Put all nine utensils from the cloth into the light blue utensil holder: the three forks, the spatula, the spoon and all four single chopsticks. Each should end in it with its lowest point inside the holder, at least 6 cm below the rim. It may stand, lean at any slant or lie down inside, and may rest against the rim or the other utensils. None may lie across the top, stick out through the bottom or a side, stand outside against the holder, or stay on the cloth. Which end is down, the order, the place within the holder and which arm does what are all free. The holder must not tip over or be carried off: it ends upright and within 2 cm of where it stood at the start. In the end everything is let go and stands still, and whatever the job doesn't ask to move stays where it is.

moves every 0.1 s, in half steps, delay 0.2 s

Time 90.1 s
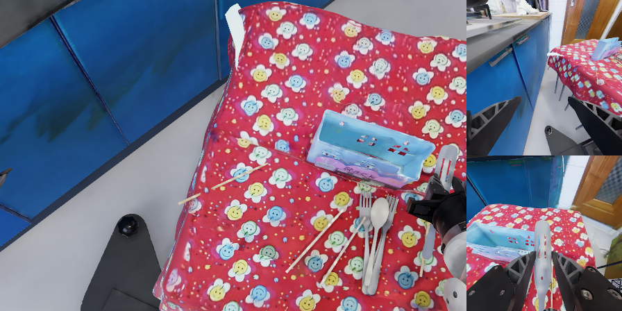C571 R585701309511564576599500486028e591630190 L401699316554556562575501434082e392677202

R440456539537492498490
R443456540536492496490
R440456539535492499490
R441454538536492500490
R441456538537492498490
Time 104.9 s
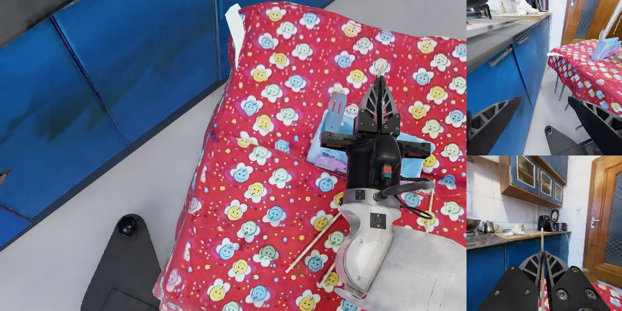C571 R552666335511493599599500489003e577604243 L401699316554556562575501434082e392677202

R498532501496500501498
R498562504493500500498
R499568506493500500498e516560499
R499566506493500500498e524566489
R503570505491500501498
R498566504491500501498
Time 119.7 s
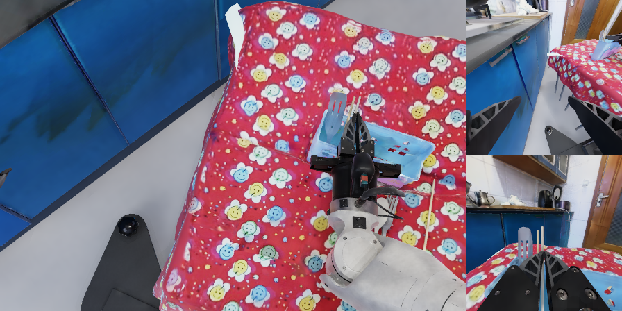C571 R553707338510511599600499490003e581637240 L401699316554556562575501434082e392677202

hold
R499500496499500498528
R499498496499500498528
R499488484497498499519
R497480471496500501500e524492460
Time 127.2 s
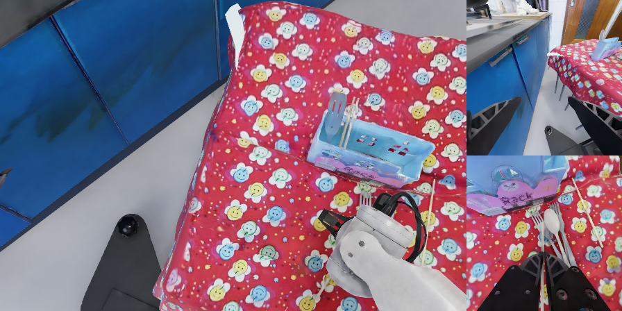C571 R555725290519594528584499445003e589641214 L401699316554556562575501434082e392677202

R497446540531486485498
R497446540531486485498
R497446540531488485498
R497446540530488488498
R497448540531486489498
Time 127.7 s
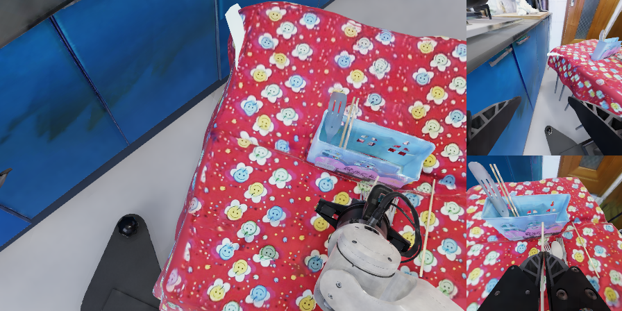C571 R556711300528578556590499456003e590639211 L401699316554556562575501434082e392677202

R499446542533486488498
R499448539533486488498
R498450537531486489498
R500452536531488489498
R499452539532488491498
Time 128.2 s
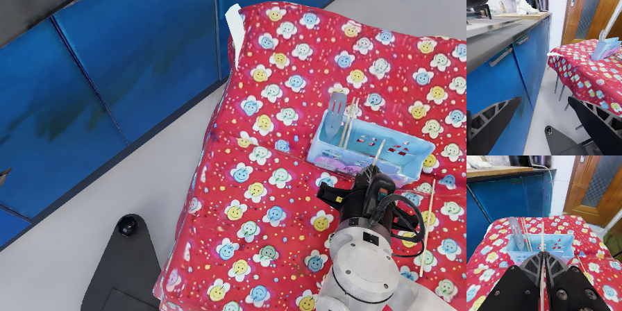C571 R556696312528554580594500467003e591638208 L401699316554556562575501434082e392677202

R501454538531488492498
R505452537531488492498
R505452537532488491498
R505452537533488493498
R502454539533488495498
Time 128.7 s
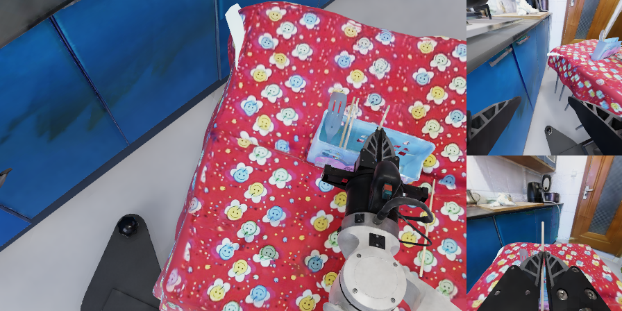C571 R556682323521525595598500479003e591638207 L401699316554556562575501434082e392677202

R502454539533488495498
R502460532527490494498
R503468527521494496498
R501482516512496500498
R501496504
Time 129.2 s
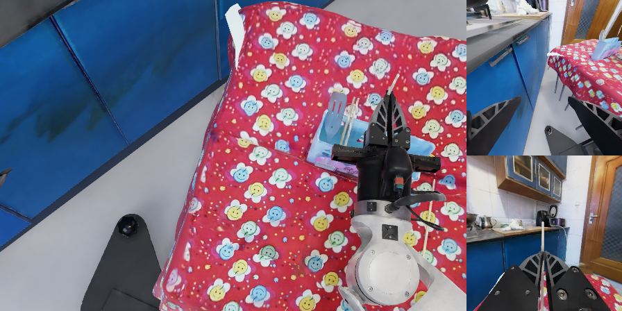C571 R556670332511496599599500489003e590639209 L401699316554556562575501434082e392677202

hold
hold
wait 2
R501524504496500501498e497506509
R500586514488500503498e493518533
R496654519477500505498e483530559
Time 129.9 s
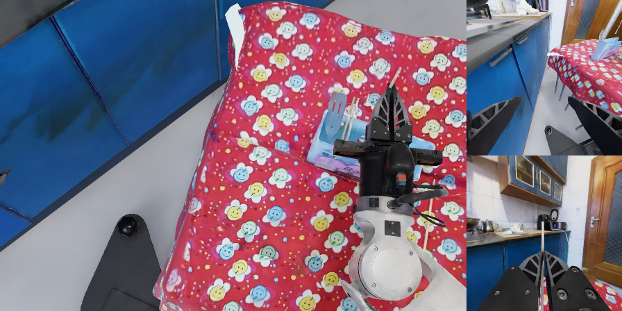C571 R557669334510493599600500490003e590641211 L401699316554556562575501434082e392677202

R494684516474500500498e477536570
R497662509478498495498e473532565
R499606503484498494498e481520544
R503542501493500497498e492506517
R499504503
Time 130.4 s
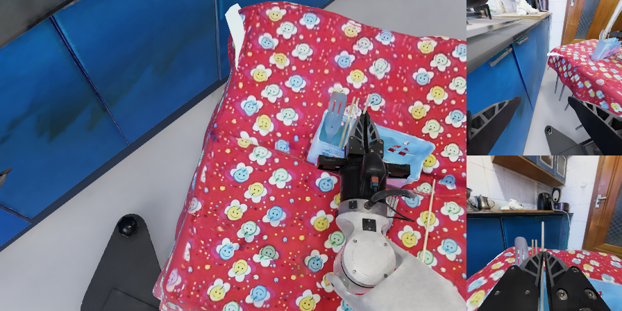C571 R556705337509511599600500491003e586647223 L401699316554556562575501434082e392677202

hold
hold
hold
R497498499500500500528
R498496497500500500528
R496488483497500499519
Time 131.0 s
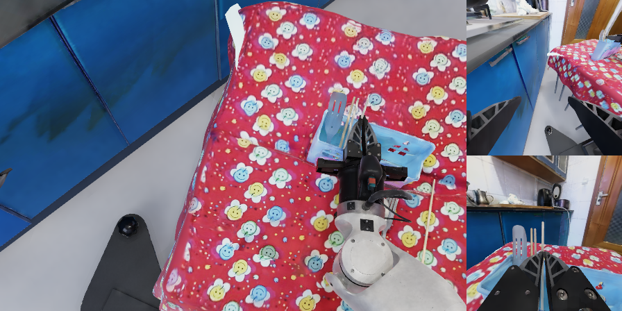C571 R556708337510513599600499490007e585647224 L401699316554556562575501434082e392677202

R497482471
R493468449482500502500
R492460433469500504500
R487442429469498504500
R483442427467498505500
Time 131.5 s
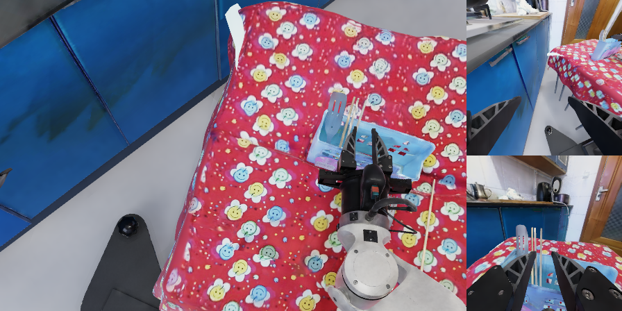C571 R556704329511523597599498489030e588642217 L401699316554556562575501434082e392677202

R484446436468498506500
R486450449470498505500
R492466474484498501500
R496478498
R500496500
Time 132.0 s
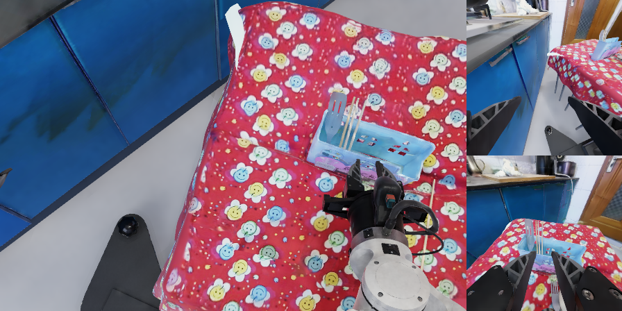C571 R553694312508552585600499491030e592630200 L401699316554556562575501434082e392677202

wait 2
R504506499497502502500e501498502
R518530495488502503500e502492506
R540558488474504505500e502484511
R562572481466508506500e502478513
R574568478465512509500e502472513
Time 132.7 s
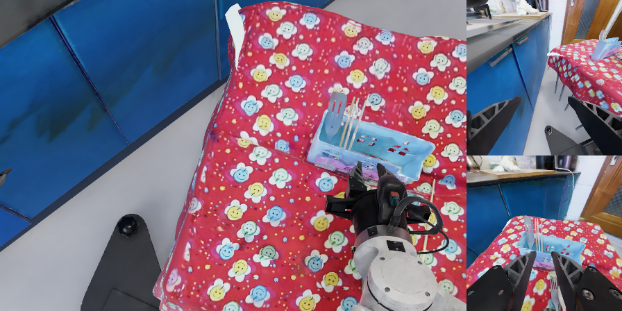C571 R555698311508558581600501490030e592628200 L401699316554556562575501434082e392677202

R581558474466514510500e500468512
R578540473472516511500e500470507
R565522479479514511500e501474504
R543510489487510506500e499484503
R522502497496504501500e499494503
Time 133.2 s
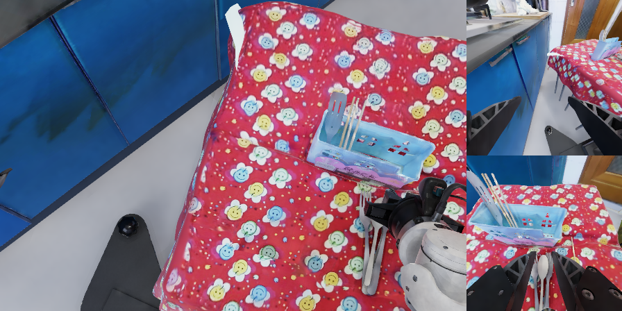C571 R572713303507580559597507479030e592622203 L401699316554556562575501434082e392677202

R506502498
hold
hold
hold
hold
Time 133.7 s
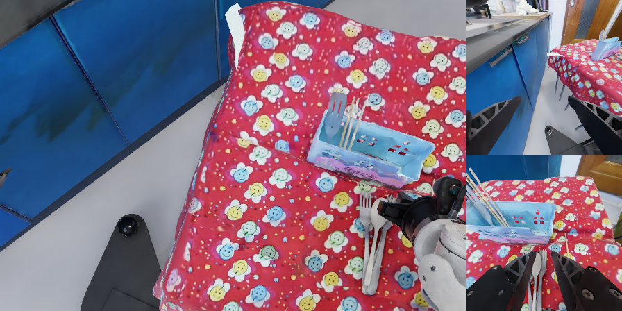C571 R576713302507583556597508476030e592620204 L401699316554556562575501434082e392677202

R509510499497500499500e500498507
R526530495487500499500e500496526
R545550492473502499500e498494549
R559562488467502500500e493494567
R563558494465504501500e490496576
R562552496465506501500e487500578
R548536504473506503500e482502571
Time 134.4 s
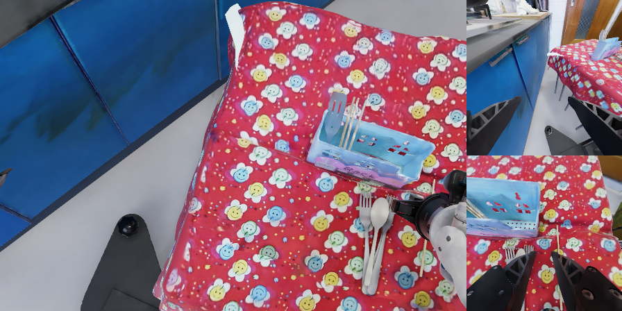C571 R585724301507592539597503474030e591619213 L401699316554556562575501434082e392677202

R535524506481506503500e484504556
R521514503487504502500e490504535
R507508500e495504515
hold
hold
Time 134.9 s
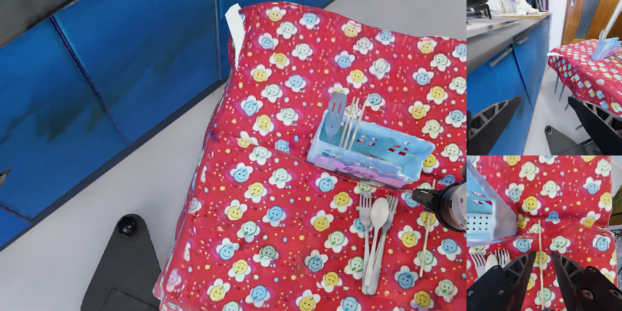C571 R594730301506598520596500471030e588619228 L401699316554556562575501434082e392677202

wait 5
R498504501500496500492
R497508502500494500492
R497510499
R497508499500496500500
R499508498
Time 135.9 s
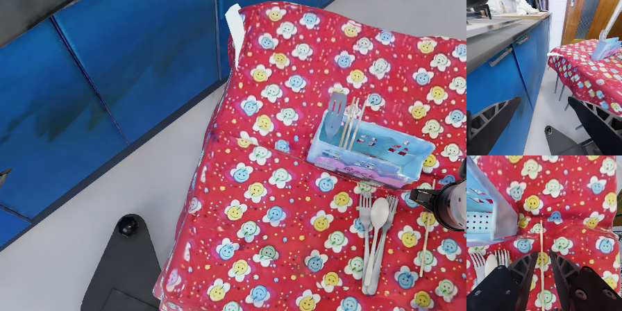C571 R593731302505598520596500473023e588619229 L401699316554556562575501434082e392677202

R502510499
R501512497
R501510497
R502510499
R502510499
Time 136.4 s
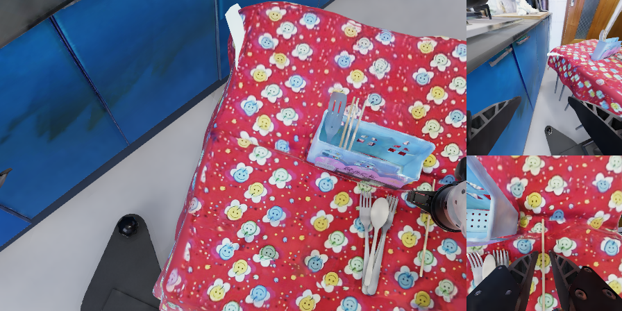C571 R593734302505598520597501474022e587620229 L401699316554556562575501434082e392677202

R502512499
R502510499
R503508498
R502508499
R502508499
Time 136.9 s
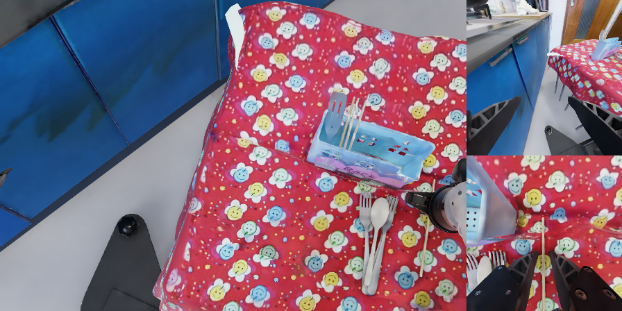C571 R593736302505598520597501474022e587622230 L401699316554556562575501434082e392677202

R501506497
R502504499
R502506499
R502504499
R500500500
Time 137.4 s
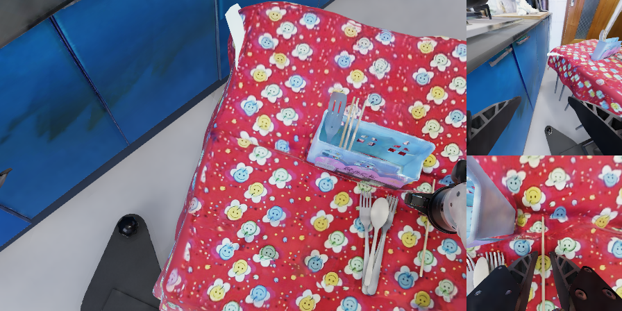C571 R593737302505598520597501474022e587622231 L401699316554556562575501434082e392677202

hold
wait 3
R502500499500500500478
R502500499500500500478
R500500500500500500491
hold
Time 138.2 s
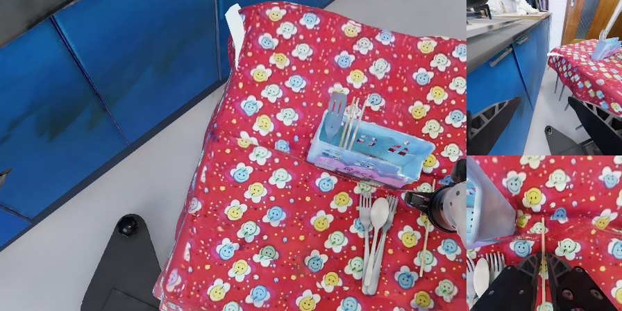C571 R593737302505598520597501474006e587622231 L401699316554556562575501434082e392677202

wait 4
R500486500
R500472500
R501452504509498496498
R499442506516498495498
R496438505527496494498
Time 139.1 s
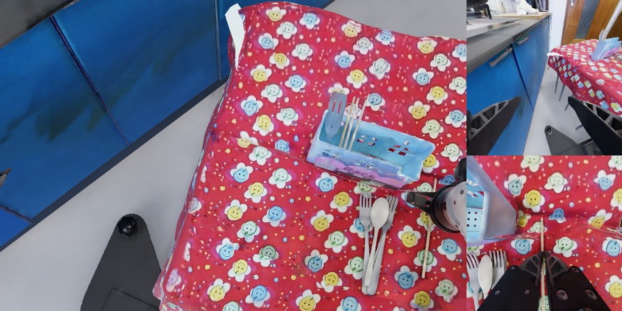C571 R593733302505598521597500474003e588621228 L401699316554556562575501434082e392677202

R495438508536494493498
R485442503536496493498
R477442505538496492498
R463442510539494494498
R453442512539494494498
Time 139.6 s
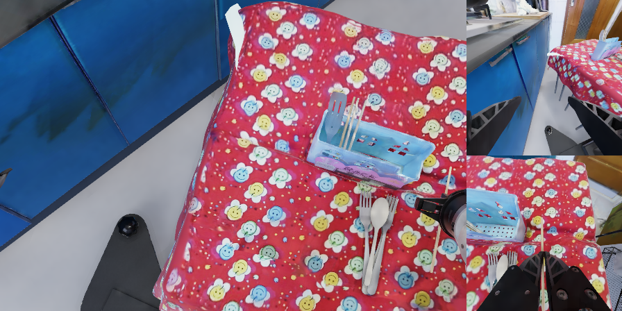C571 R593719303512588546597499477003e592618209 L401699316554556562575501434082e392677202

R447440518537496495498
R445442519537496495498
R449442524539494494498
R448446522537494495498
R452448525534496494498
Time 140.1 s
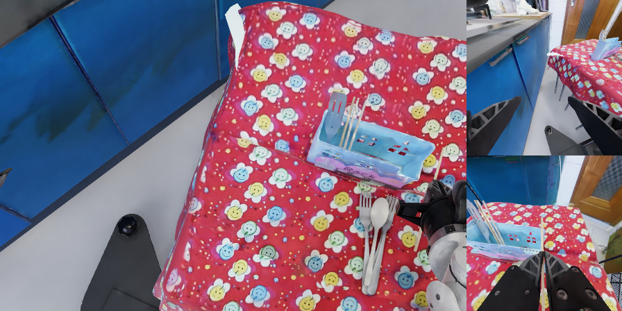C571 R582703308515565575598500481003e592622195 L401699316554556562575501434082e392677202

R452448529536496496498
R453448533536494496498
R454452535534494494498
R457450540536494496498
R457450545536494496498
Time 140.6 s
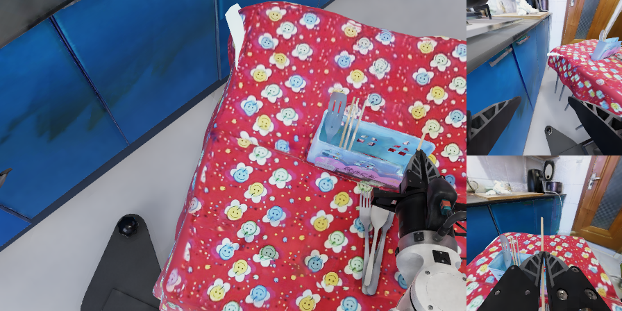C571 R571688316514534593599500485003e592623198 L401699316554556562575501434082e392677202

R465448549537496495498
R465448552536496496498
R473458546529496497498
R477466541524496496498
R491484523513500498498
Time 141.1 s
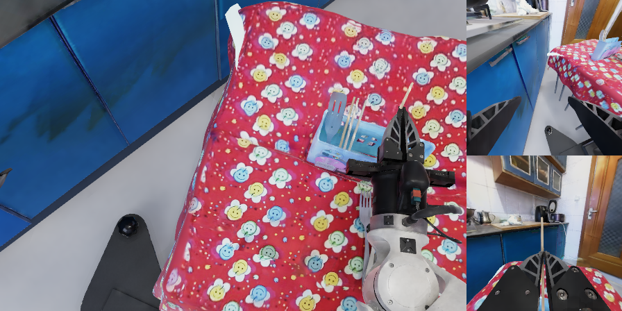C571 R561674328511501599599500489003e591623214 L401699316554556562575501434082e392677202

R497496507
hold
hold
hold
hold
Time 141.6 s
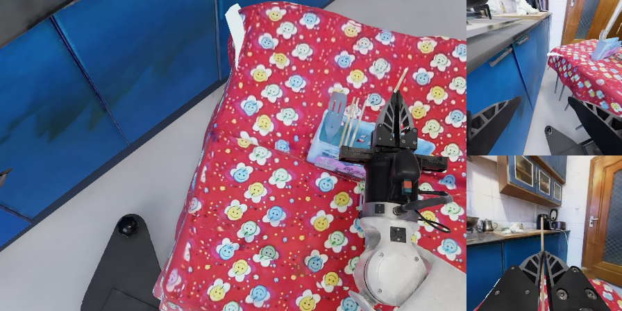C571 R559671332510493599599500490003e590624222 L401699316554556562575501434082e392677202

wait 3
R501526504494500502498e497502514
R499590513482500502498e486508548
R498654518472498501498e471520584
R495678515469498501498e458530597
R497654509475500498498e454534587
R498598504485500495498e465524556
R501540502493498497498e485510522
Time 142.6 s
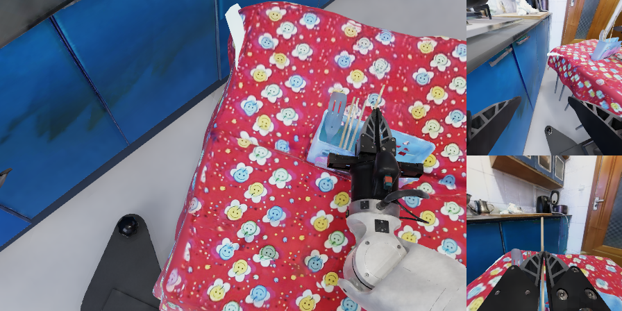C571 R558699336510511599599501490003e584628236 L401699316554556562575501434082e392677202

R502510499
hold
hold
hold
R503498498500502500528
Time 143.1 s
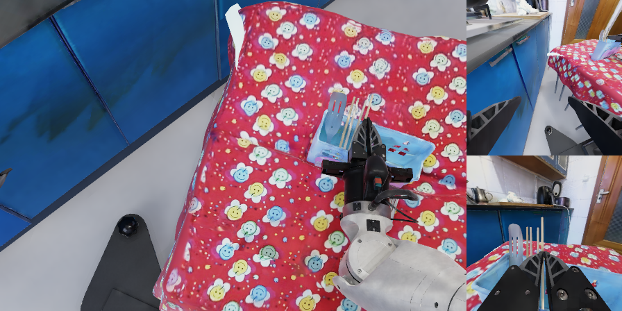C571 R558708336509515598600499491003e581631242 L401699316554556562575501434082e392677202

R501498497500502500528
R496490483498500501519e520504465
R495482470496500501500e530498447
R495470448482502505500
R489458433470500505500
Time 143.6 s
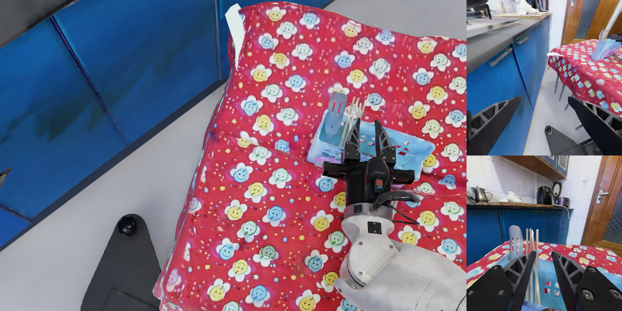C571 R558707334510516598600498490030e583629238 L401699316554556562575501434082e392677202

R489442428470500505500
R488442427467500505500
R487448437467498505500
R488452448470500505500
R494468476483500504500
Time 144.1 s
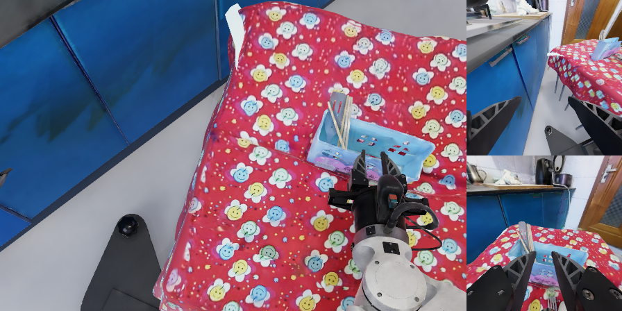C571 R557698316509545589600499490030e591618217 L401699316554556562575501434082e392677202

R496480498
hold
hold
hold
hold
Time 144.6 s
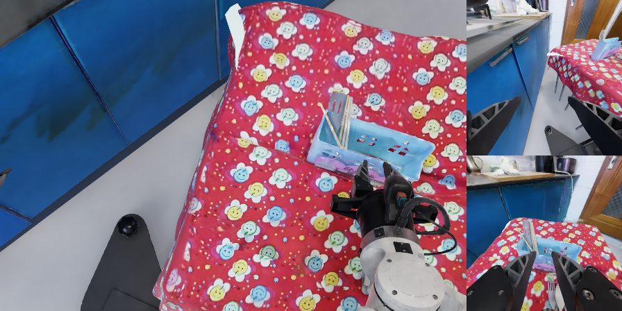C571 R556693311508554584600500491030e591614206 L401699316554556562575501434082e392677202

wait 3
R508512497494502499500e500500507
R527544490482506498500e499502517
R549582480465512497500e500506529
R559608466448516498500e498512537
R556614454440516503500e497516543
R542606447440516511500e495518544
R522590445445514514500e494522542
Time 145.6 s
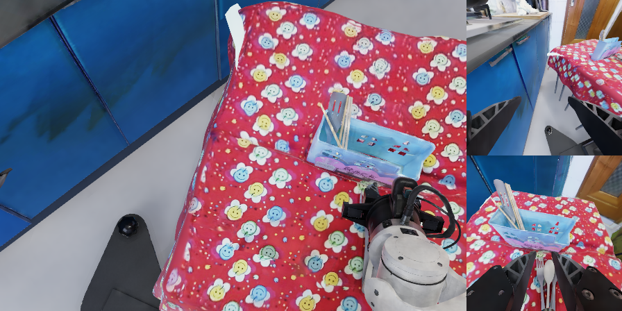C571 R565711304515577562598495483030e591616212 L401699316554556562575501434082e392677202

R500570450453512519500e494524538
R489548462464510519500e495520529
R491526479479506511500e496514519
R497510495493502504500e498508508
hold
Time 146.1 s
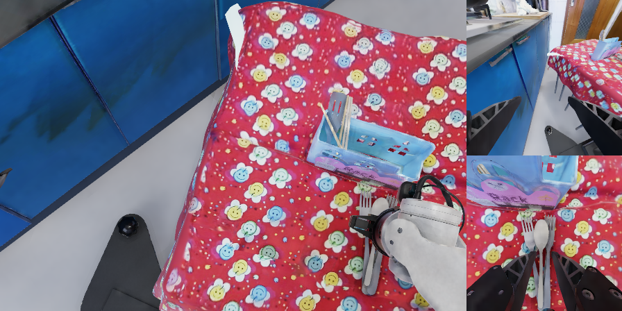C571 R567730291506597522597499474030e590620221 L401699316554556562575501434082e392677202

hold
hold
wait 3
R499504498500500500480
R496508498500500500480
R495510496500500500489
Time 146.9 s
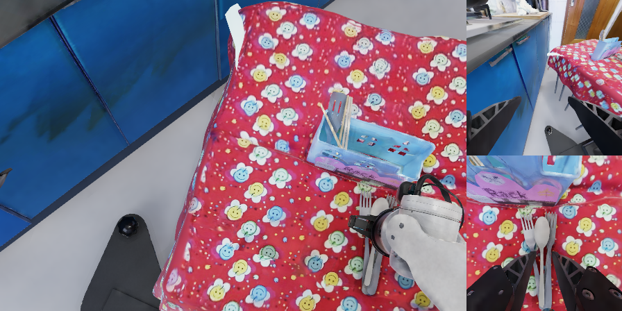C571 R567731291505598521597500474025e590621221 L401699316554556562575501434082e392677202

R498510497
R499512498
R499510498
R501510497
R501512497
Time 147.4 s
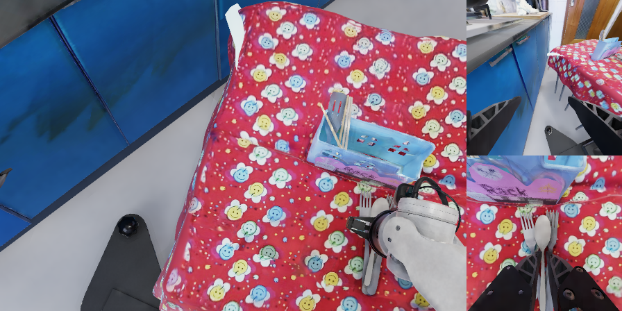C571 R566733291505598521596500474010e590622222 L401699316554556562575501434082e392677202

R501510497
R499508498
R499508498
R501508497
R501506497
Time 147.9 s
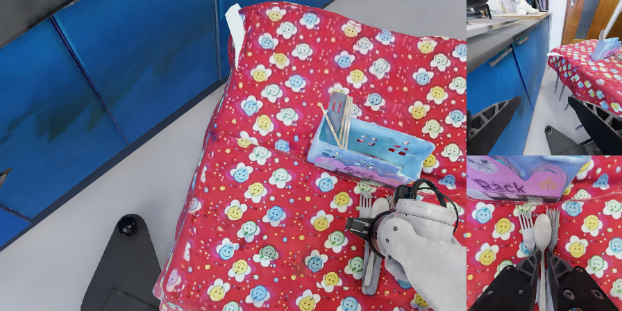C571 R566735291505598521596500474010e590622223 L401699316554556562575501434082e392677202

R499504498
hold
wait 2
R501502497497500499490
R502500499497500499490
hold
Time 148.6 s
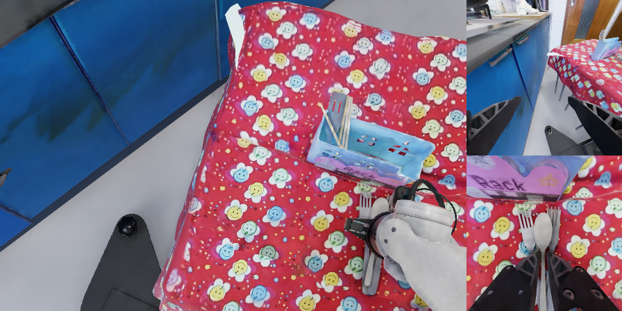C571 R566736290505598521597500474008e589623224 L401699316554556562575501434082e392677202

hold
hold
hold
hold
R500486500
R500474500
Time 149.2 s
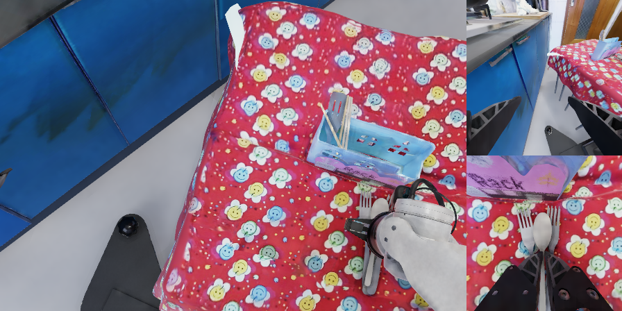C571 R566736290506598520597500474005e589623223 L401699316554556562575501434082e392677202

R498456504509498499496
R497446507515496497496
R498446508526494495496
R499450510533492493496
R495456508534490494496
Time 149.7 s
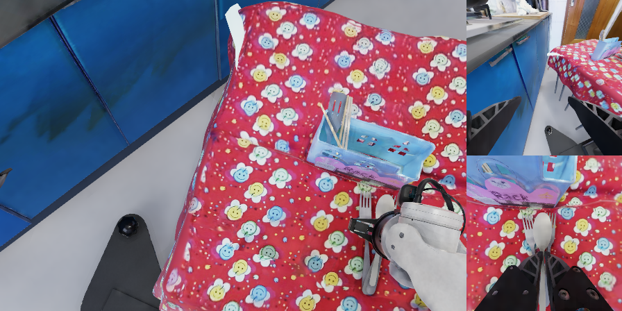C571 R567727291507596527597499476005e591621216 L401699316554556562575501434082e392677202

R496456512533490495496
R500456514533492495496
R500454519536492496496
R500456519536490496496
R503456519534490497496
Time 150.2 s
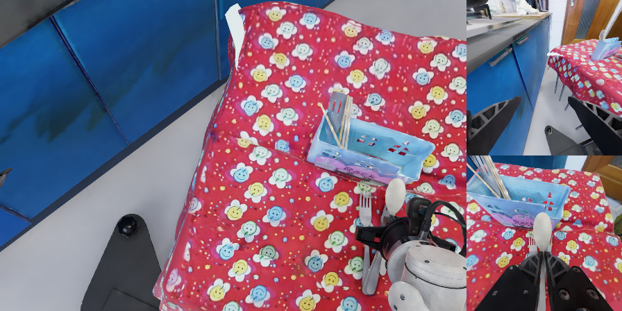C571 R568715294510582556599499483005e592623198 L401699316554556562575501434082e392677202

R505456523534492497496
R508456526535492499496
R505460526533492500496
R510462527532492498496
R511462528534492497496
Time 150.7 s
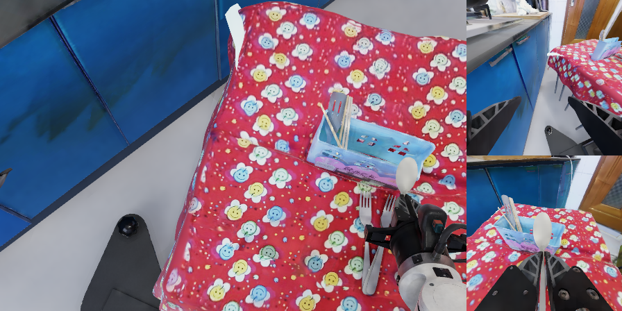C571 R570703301507560580600500492005e590626186 L401699316554556562575501434082e392677202

R515462531534492497496
R514464532533492500496
R516462535533492500496
R517464537531490499496
R516462540531490499496
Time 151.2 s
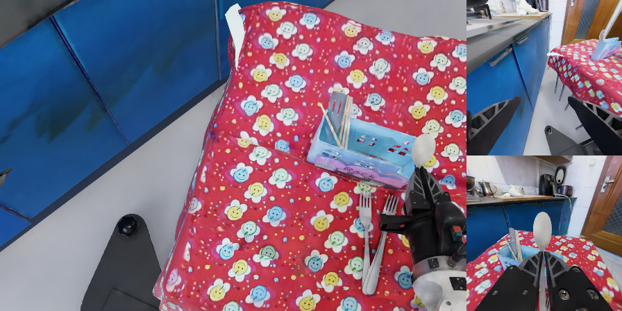C571 R573691310501530595600500499005e590627187 L401699316554556562575501434082e392677202

R518462543533492500496
R518464546534492501496
R515474538527492501496
R514478532520494501496
R508490516510498501496
